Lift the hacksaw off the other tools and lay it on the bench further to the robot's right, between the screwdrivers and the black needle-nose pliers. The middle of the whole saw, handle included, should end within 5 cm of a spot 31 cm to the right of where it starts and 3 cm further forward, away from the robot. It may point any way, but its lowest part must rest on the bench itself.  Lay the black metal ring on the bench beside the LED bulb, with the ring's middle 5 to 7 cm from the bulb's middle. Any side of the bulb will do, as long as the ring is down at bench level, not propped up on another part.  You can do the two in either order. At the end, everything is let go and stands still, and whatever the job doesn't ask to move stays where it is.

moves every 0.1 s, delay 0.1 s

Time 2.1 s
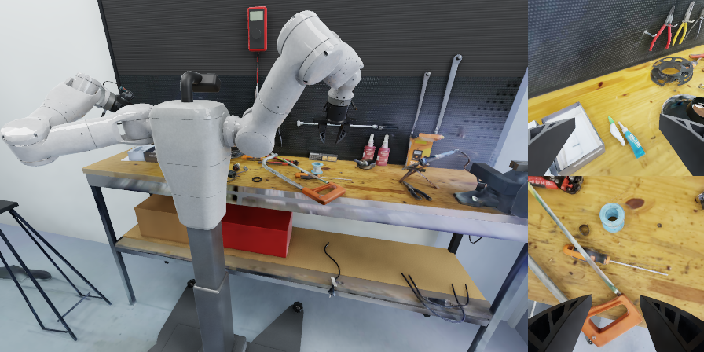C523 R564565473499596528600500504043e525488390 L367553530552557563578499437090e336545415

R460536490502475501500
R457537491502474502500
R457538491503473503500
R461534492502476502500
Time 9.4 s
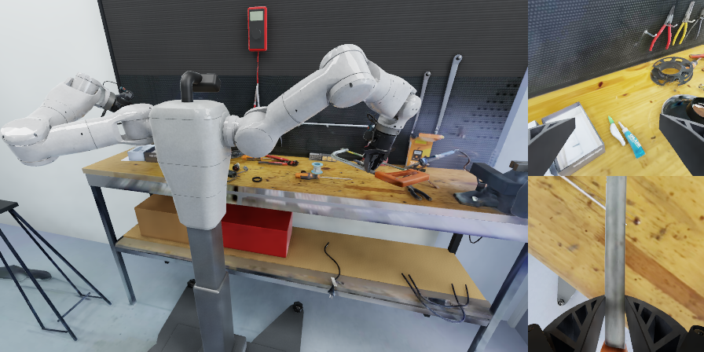C523 R602586457487598515592506540017e550502402 L367553530552557563578499437090e336545415

R501507501499500502490
R502514500497501505490
R502524500496501508490
R504528500496502510490
R505526501497502509490
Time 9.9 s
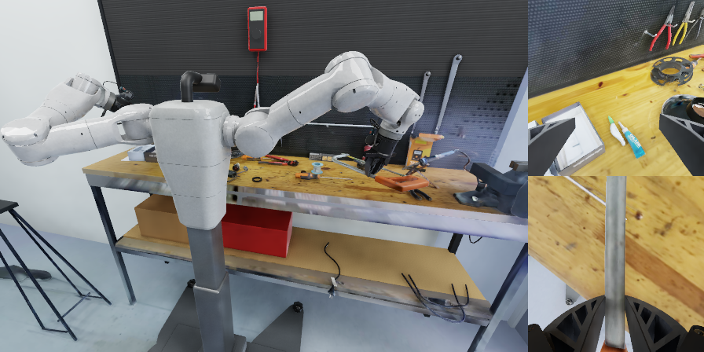C523 R603592457479597512591515538017e554505406 L367553530552557563578499437090e336545415

R506523502498502506490e514515520
R507517504500504502490e508506514
R509514503501505499490
R506512502502503498490
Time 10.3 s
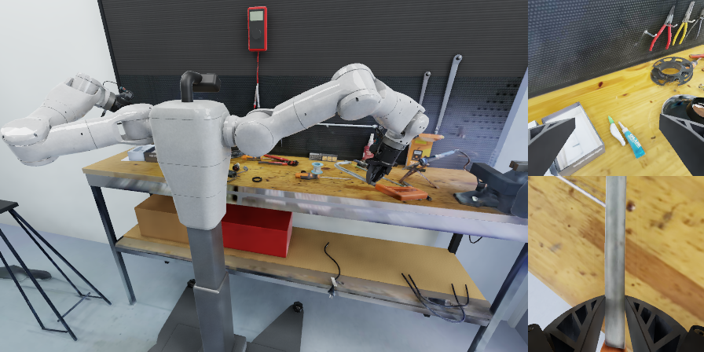C523 R605599458474596512592521534017e559511412 L367553530552557563578499437090e336545415

R503513500502502498490
R500513500503501498490
R499513500503500498490
R498512499503500498490
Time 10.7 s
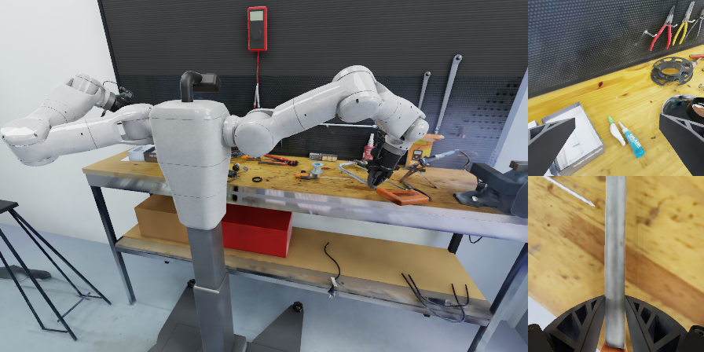C523 R607604459478596517593516532017e559512411 L367553530552557563578499437090e336545415

R499511499503500498490
R499507499
R499503499
hold
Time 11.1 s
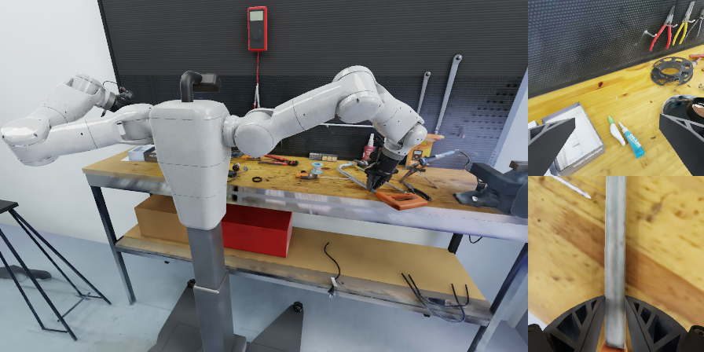C523 R607607458480596520594513533017e559512409 L367553530552557563578499437090e336545415

hold
R499501500500500500517
R499501500500500500517
R499501500499500500514
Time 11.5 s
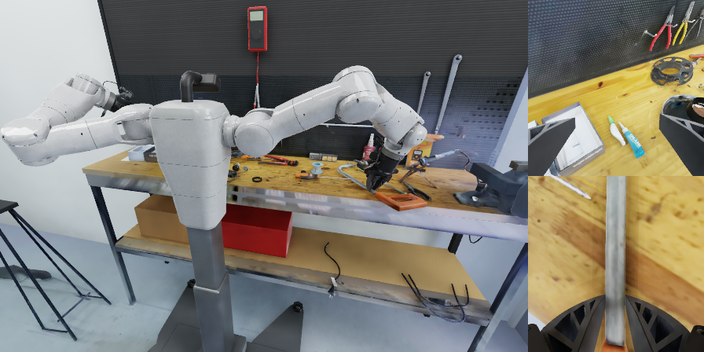C523 R607607459480596520594512533025e559512409 L367553530552557563578499437090e336545415

R498502499
R498502499
R499503498
R499503498
R499503498
R499503499
R499503499
R498502499
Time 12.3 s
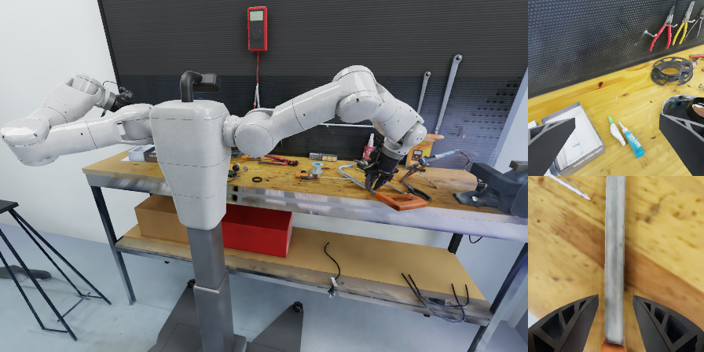C523 R608607459481596520594512532033e559512409 L367553530552557563578499437090e336545415

R498502499
R498502499
R499502499
R499502499
R499502499
R499502499
R499502499
R499502499
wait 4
R500492500500500500530
R500484500500500500530
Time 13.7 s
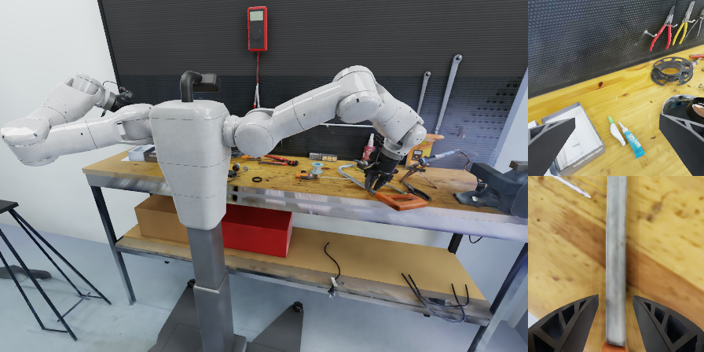C523 R607607458480596519594513532039e559511409 L367553530552557563578499437090e336545415

R501467501501500500518
R500457502
R487454507501497498500
R471457511501493498500
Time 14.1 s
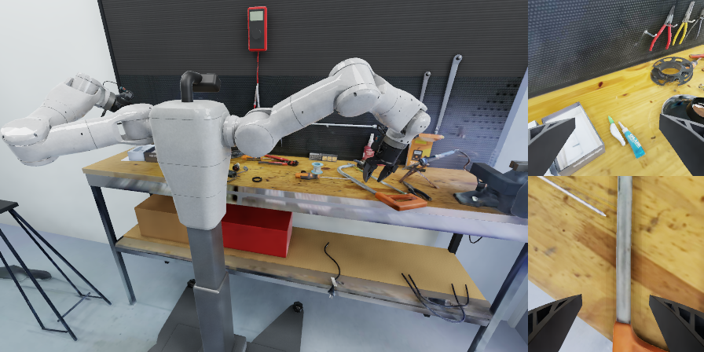C523 R606595458479596519593514533063e555507408 L367553530552557563578499437090e336545415

R455473515502489498500
R447488517502487497500
R442496517501486498500
R443496517501487498500
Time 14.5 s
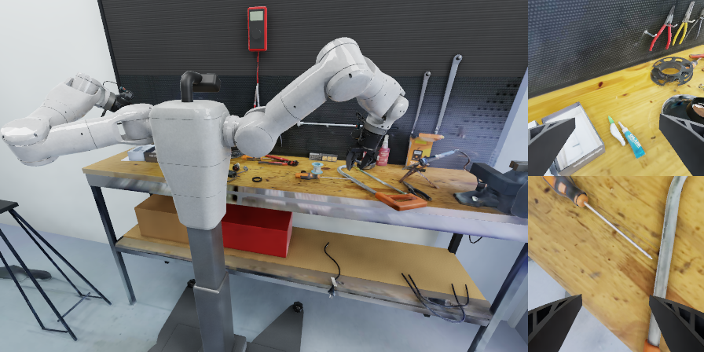C523 R587586464479596517588510547063e547497403 L367553530552557563578499437090e336545415

R443496517501487498500
R442496517501486498500
R443497517501486498500
R443497517502486499500
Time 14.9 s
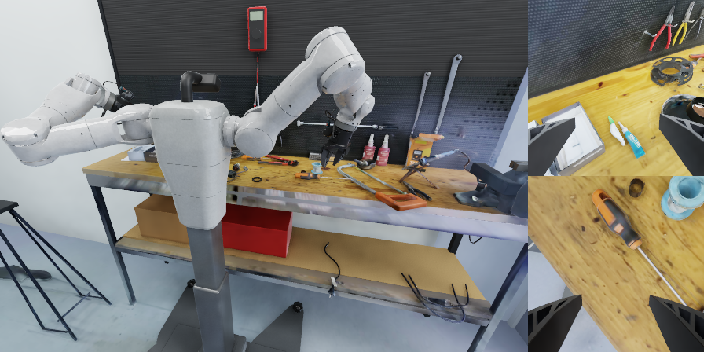C523 R564586471479597514578508563063e541493400 L367553530552557563578499437090e336545415

R443497517502487499500
R443497517501487498500
R443497517501486497500
R442498517501485498500
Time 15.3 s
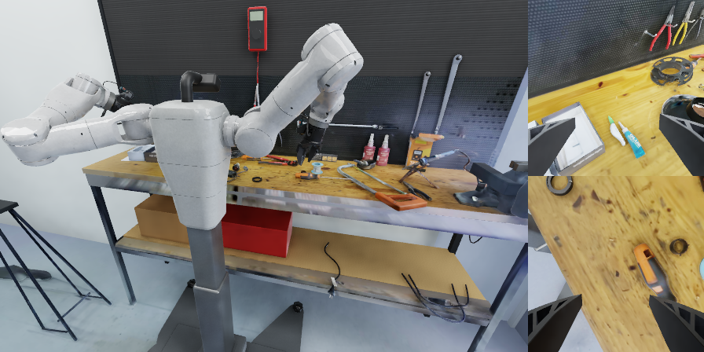C523 R541585478479597512565505576063e540492400 L367553530552557563578499437090e336545415

R442499517501485499500e517507515
R442499517501486499500e520508522
R441499517502486499500
R442499516502485498500
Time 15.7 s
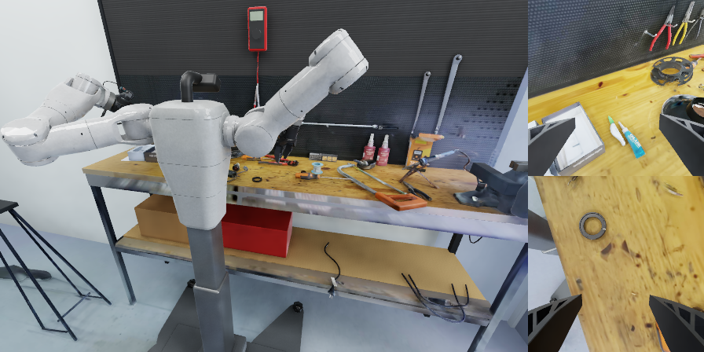C523 R518585485479597509550503586063e545493408 L367553530552557563578499437090e336545415

R449498514501487498500
R456498512501489499500
R469499509501492499500
R480500506500494498500
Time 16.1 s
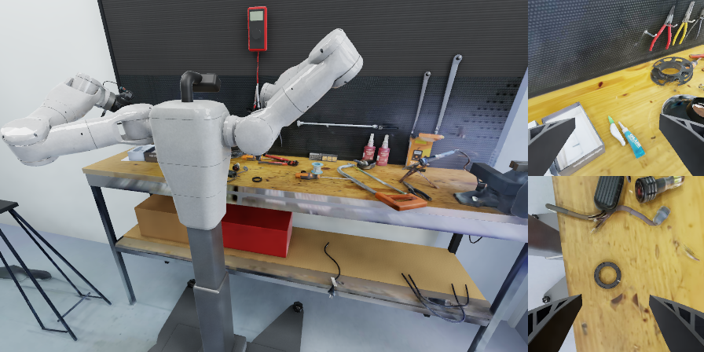C523 R498584490479597507536501593063e547491423 L367553530552557563578499437090e336545415

R491500503500497499500e491490510
R497499501
hold
hold
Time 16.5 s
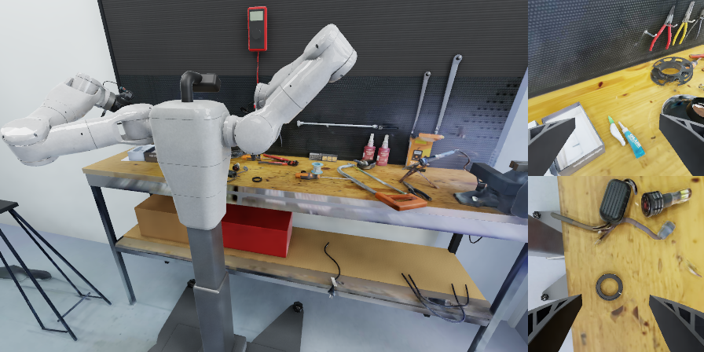C523 R494584491479598506532501595063e545488427 L367553530552557563578499437090e336545415

hold
R500506500500500498500
R500513499499500497500
R499526495498499494500
R499534494497499493500
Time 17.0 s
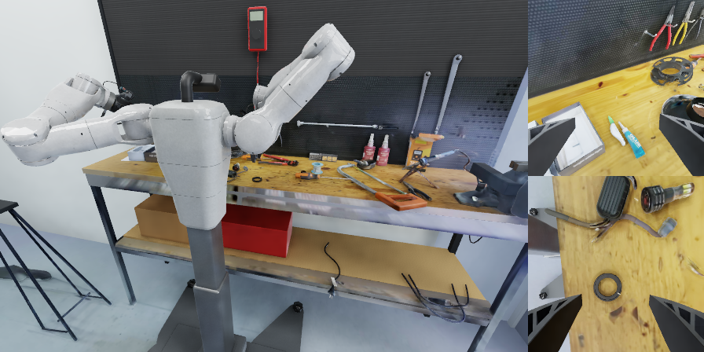C523 R494588491483598507533499595063e544487431 L367553530552557563578499437090e336545415

R499533491496499493500
R500529493497499492500e482492534
R499522494498499495500e484493526
R499516495498499498500
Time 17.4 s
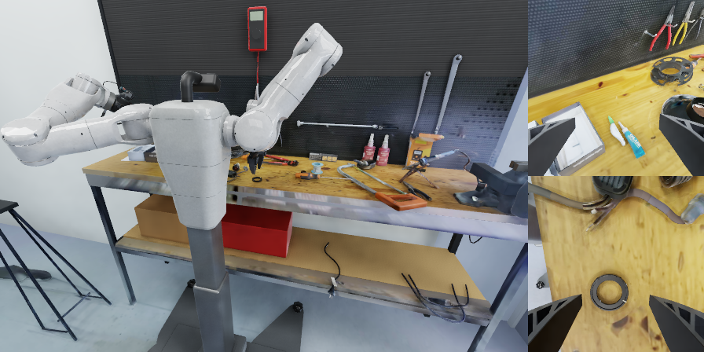C523 R494600490493600504532499595063e539485443 L367553530552557563578499437090e336545415

R500513497
R500513498
R500513498
R500512498
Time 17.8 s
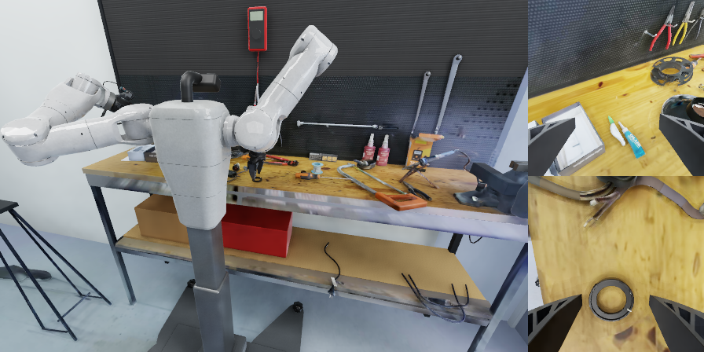C523 R494606489494600503532499595063e538485449 L367553530552557563578499437090e336545415

R500507498
R500503498
hold
hold
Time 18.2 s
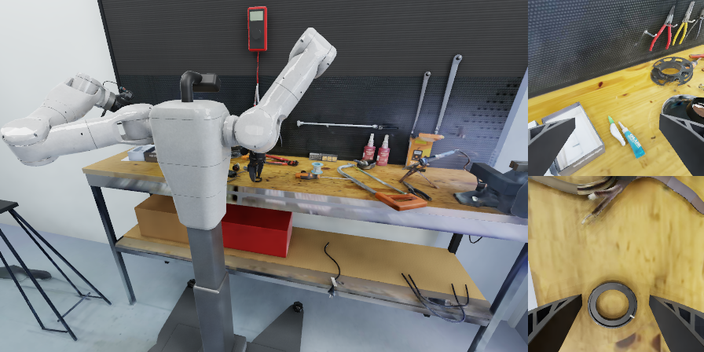C523 R494608489494600503532500595063e538486451 L367553530552557563578499437090e336545415

hold
R499500499500500500466
R499500500500500500466
R500500500500500500479
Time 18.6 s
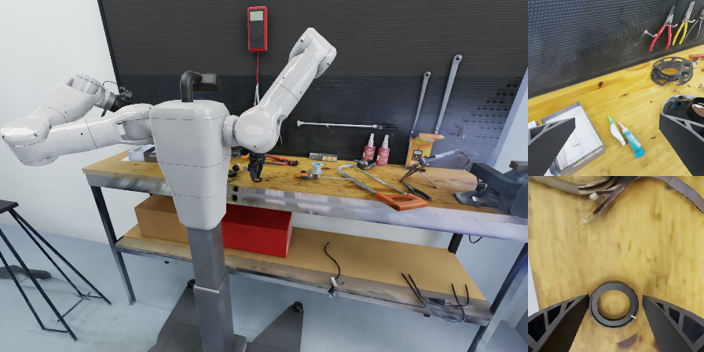C523 R494608489494600502532500595047e538486451 L367553530552557563578499437090e336545415

R500500500500500500487
R500500500500500500487
R500500500500500500487
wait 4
R500493500
R500486500
R498474506
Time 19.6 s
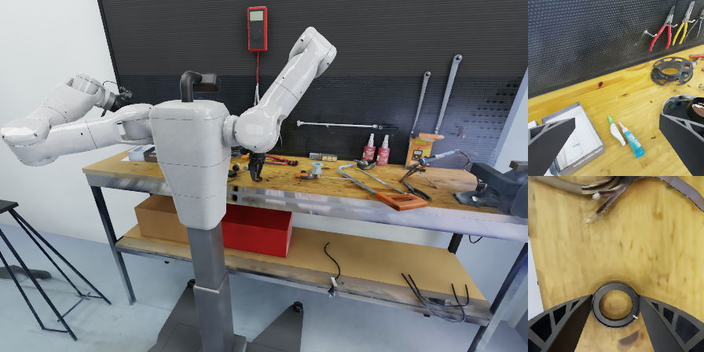C523 R494606488494600502532500595044e537486450 L367553530552557563578499437090e336545415

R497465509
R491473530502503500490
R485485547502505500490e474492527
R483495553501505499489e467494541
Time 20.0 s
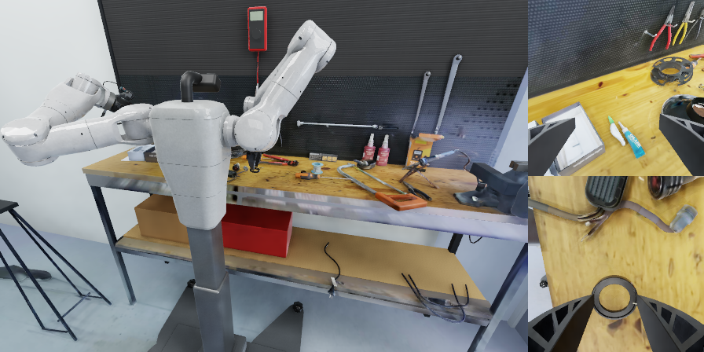C523 R491596495493600502535500594036e534483447 L367553530552557563578499437090e336545415

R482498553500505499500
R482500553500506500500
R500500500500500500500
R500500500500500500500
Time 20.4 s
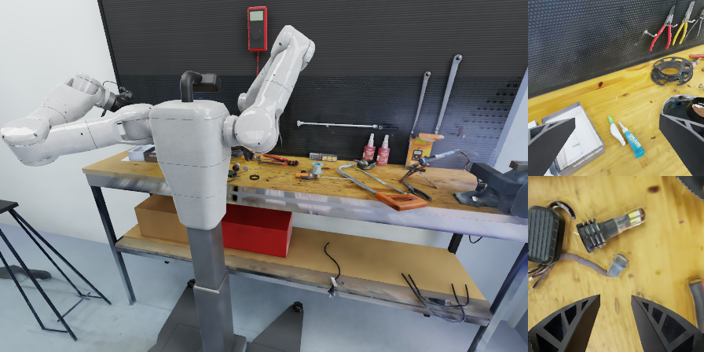C523 R486595513494600503541500591030e524483461 L367553530552557563578499437090e336545415

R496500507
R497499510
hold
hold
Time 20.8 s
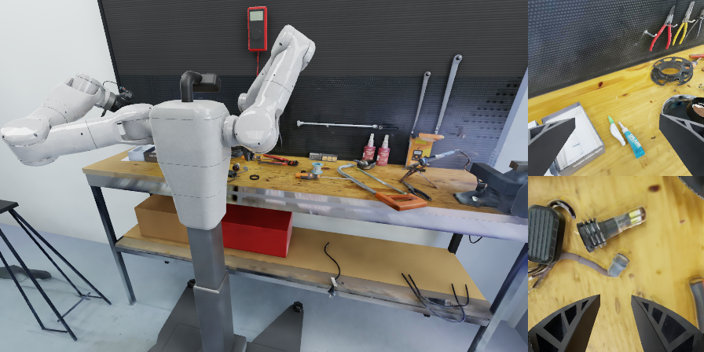C523 R485596514494600503542500591030e524483461 L367553530552557563578499437090e336545415

R501499494501499501534
R503499488501498502534
R506499477502497505521
R508499469502495506500
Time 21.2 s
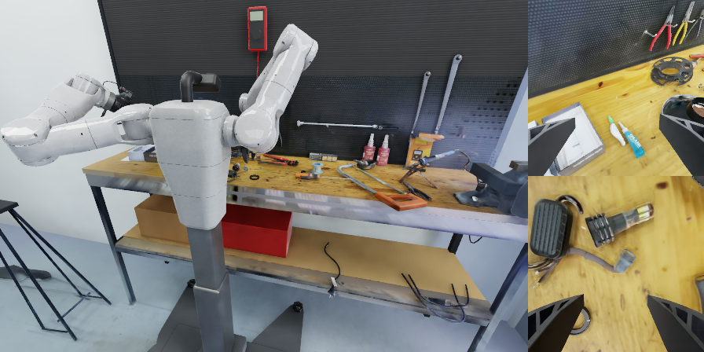C523 R486595510492600504540500592062e527483458 L367553530552557563578499437090e336545415

R508500466502495507500
R508500467502496507500
R506499474501497505500e515502469
R503499482501498504500e508501478
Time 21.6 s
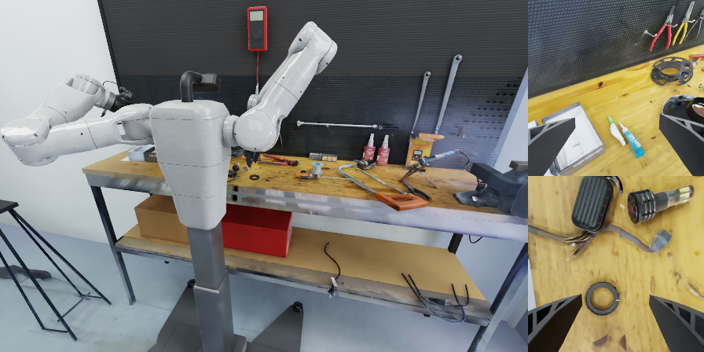C523 R490595498483598506533500594063e537484445 L367553530552557563578499437090e336545415

R502500492
R500500497
hold
hold
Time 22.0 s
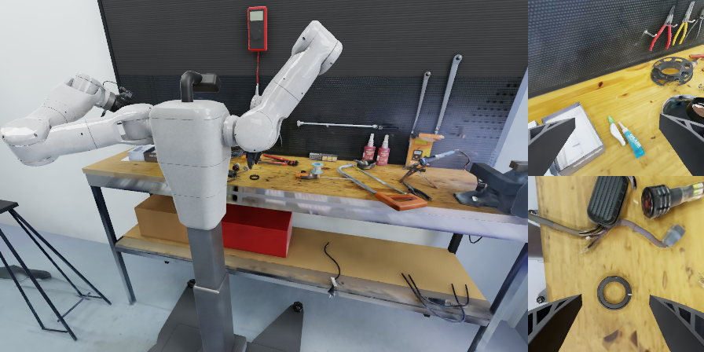C523 R491595495480598506532500595063e539484440 L367553530552557563578499437090e336545415

R500502500500503500500
R500504499500507499500
R500509498499512499500
R500513498499516499500
R501514498499518498500
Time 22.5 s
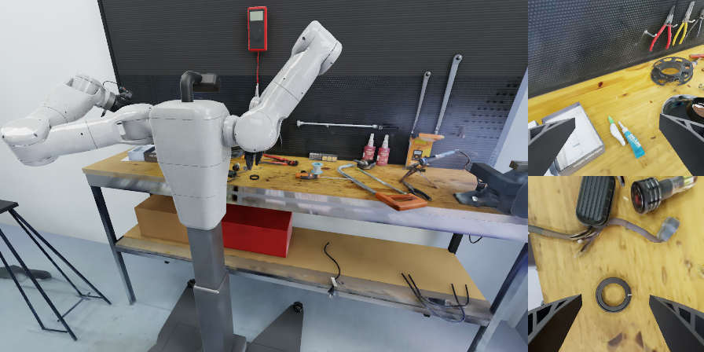C523 R490598495482598509545500589063e538484441 L367553530552557563578499437090e336545415

R501514497499518498500
R500511497499513498500
R500509497499509499500
R500510499499504499500
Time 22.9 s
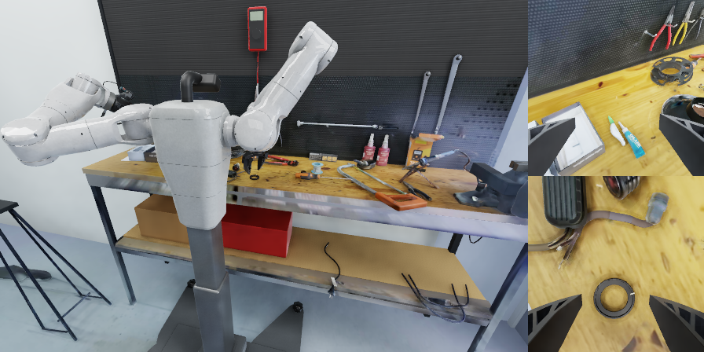C523 R491602494486598512565500576063e537484445 L367553530552557563578499437090e336545415

R500513498
R500513499
R500512500
R501507500
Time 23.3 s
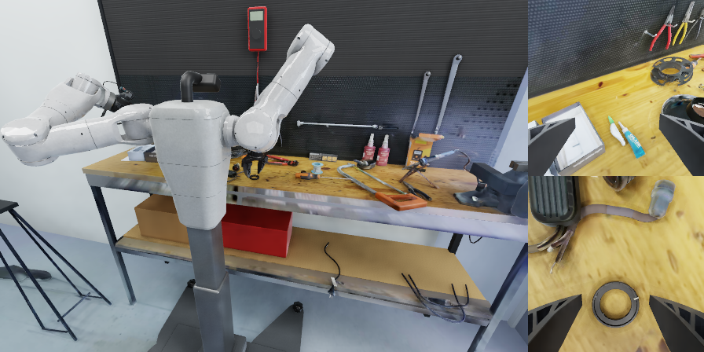C523 R490607494487598512566500575063e536484450 L367553530552557563578499437090e336545415

R501503500
hold
hold
R501500500500500500466
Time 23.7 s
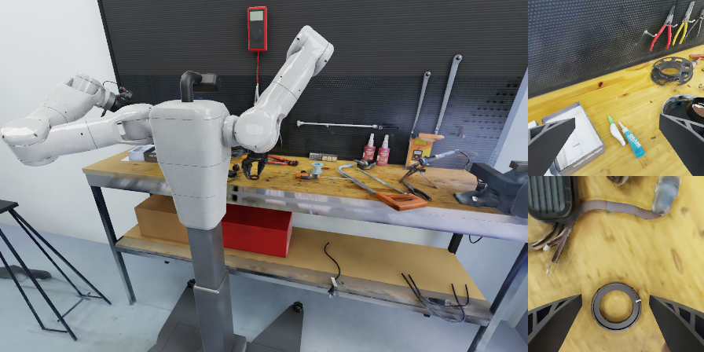C523 R490608494487598511566500575063e536485451 L367553530552557563578499437090e336545415

R501500500500500500466
R500500500500500500479
R500500501500500500488
R500500501500500500488
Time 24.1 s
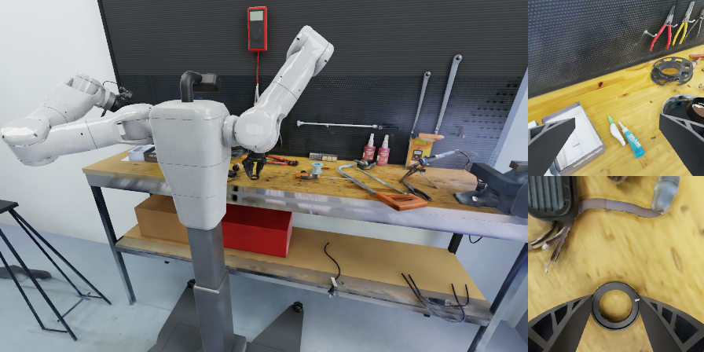C523 R491608494487599511566500575042e536485451 L367553530552557563578499437090e336545415

R500500500500500500488
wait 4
R499492500
R499484500
R498472507
R497465512
R491474534502499501490
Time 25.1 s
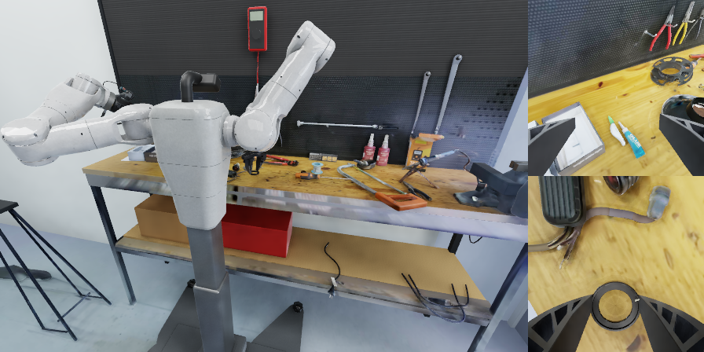C523 R490601494488599510566501575042e534483447 L367553530552557563578499437090e336545415

R485487551
R484496556501498500490e473500544
R483499555500497499490e471503544
R486500549
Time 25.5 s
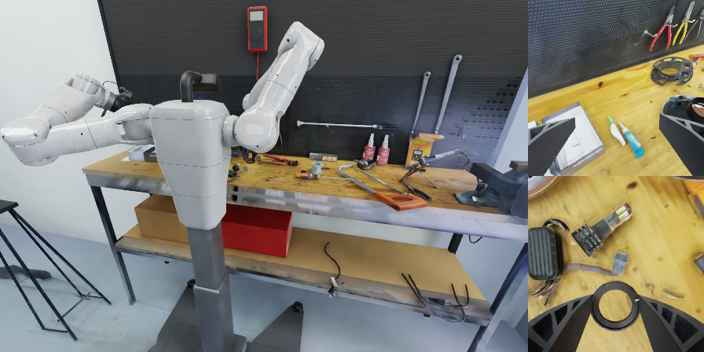C523 R485595513486598511564501576042e528482456 L367553530552557563578499437090e336545415

R487500543500498500490
R490500531
R493500521e486503514
R497500510e489499506
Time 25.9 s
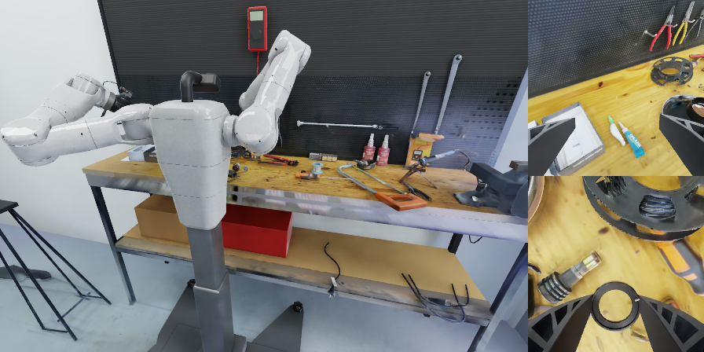C523 R480595528486598511563500578042e521485467 L367553530552557563578499437090e336545415

R500501504
hold
hold
hold
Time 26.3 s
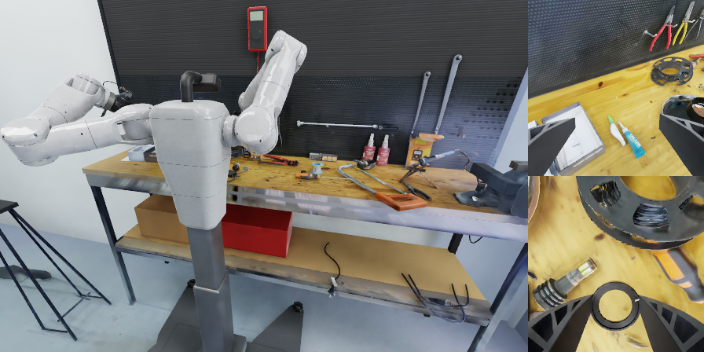C523 R480596530486598511563500578042e519485469 L367553530552557563578499437090e336545415

R500506501
R500512501
R500520500
R500524500
R501521499
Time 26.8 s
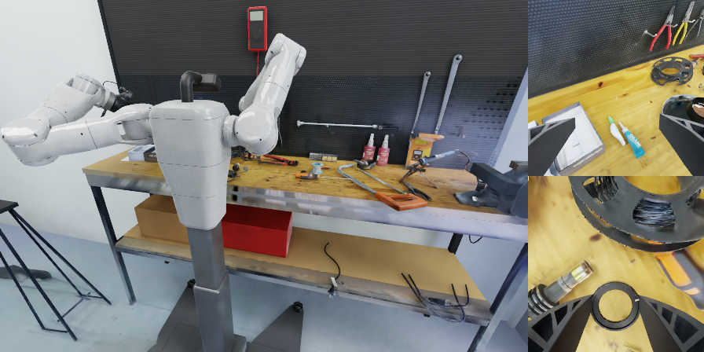C523 R480601531486598511563500578042e519487472 L367553530552557563578499437090e336545415

R500515499
R500511500
R500510500
R501505500
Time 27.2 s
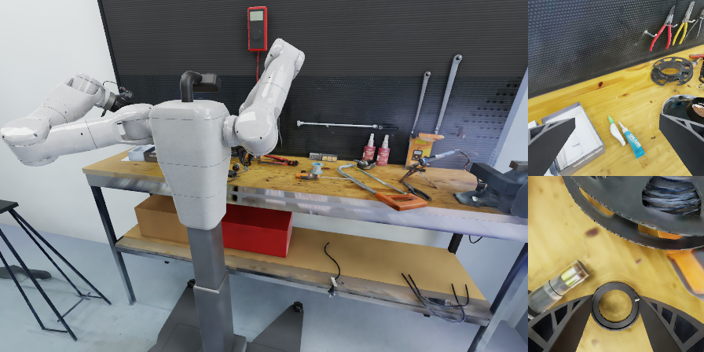C523 R480607531486598511563500578042e518490475 L367553530552557563578499437090e336545415

hold
hold
hold
R500500500501499500514
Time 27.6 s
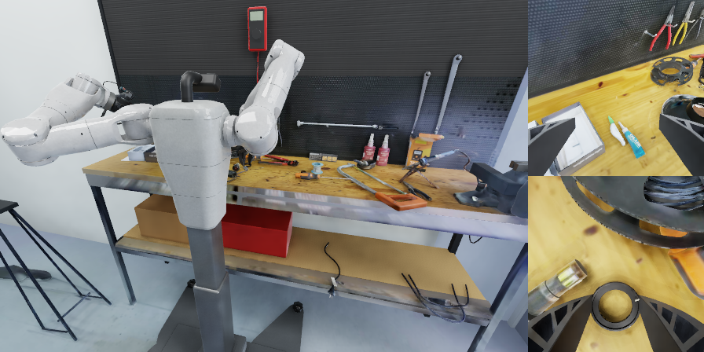C523 R480608531486598511563500578042e518491476 L367553530552557563578499437090e336545415

R500500500501499500513
R500500500500500500509
hold
hold
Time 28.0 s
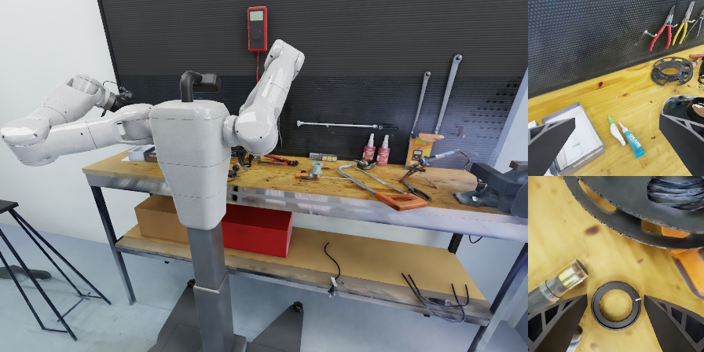C523 R480608531486598511562500579054e518490475 L367553530552557563578499437090e336545415

hold
R500499500
hold
R500492500
R500486500
R500474500
R501466499
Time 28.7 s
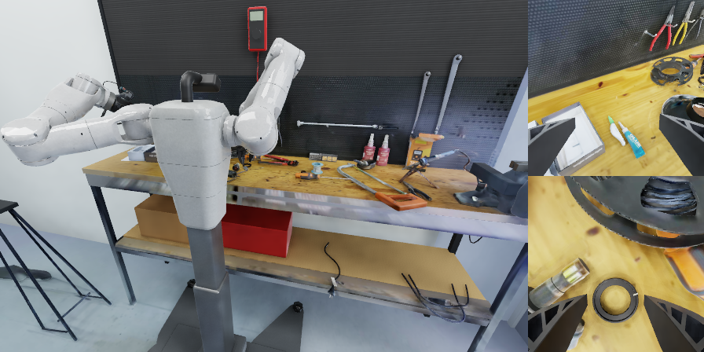C523 R480604530486599510562500578054e519488473 L367553530552557563578499437090e336545415

R504457496
R508453492501500499500
R509458492e497480467
R508465492e495483471
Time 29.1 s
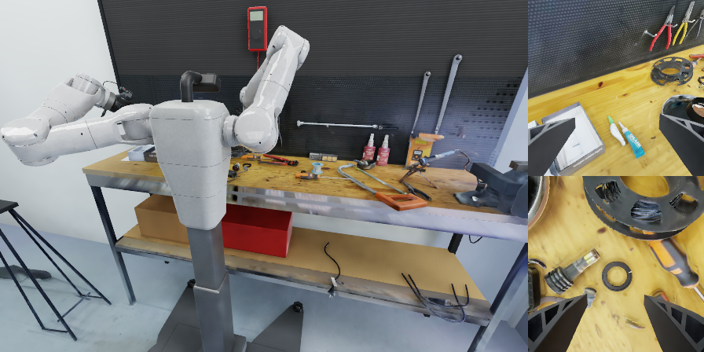C523 R482588528487599510562500578054e520482463 L367553530552557563578499437090e336545415

R509476494
R506483496
R503492498
R501497499e495497496
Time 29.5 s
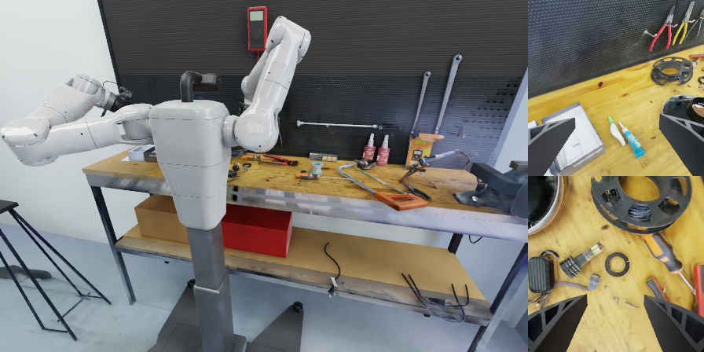C523 R485579525487599511562499578054e519478455 L367553530552557563578499437090e336545415

Re495497498
hold
hold
hold
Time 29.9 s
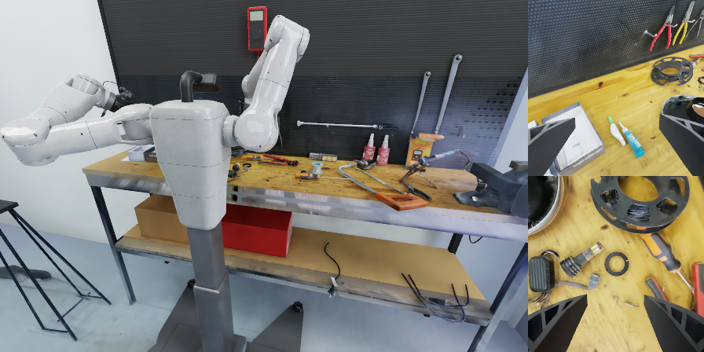C523 R485578525487599511562499578054e518477454 L367553530552557563578499437090e336545415

hold
hold
hold
hold
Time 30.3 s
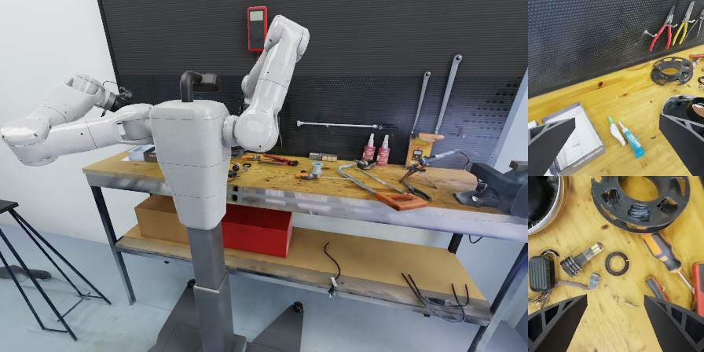C523 R485578525487599511562499578054e518477454 L367553530552557563578499437090e336545415

hold
hold
hold
hold
